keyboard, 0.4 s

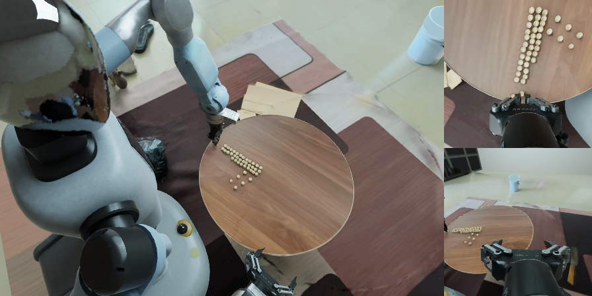R 159 886 170, 56 57 60, 73 1 -69, 104. L -25 1129 698, 0 100 0, -41 0 -91, 10. Camera 1152, 0 86 51, 100 0 0

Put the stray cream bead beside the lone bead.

L> d28 r16 s33 q1 x6
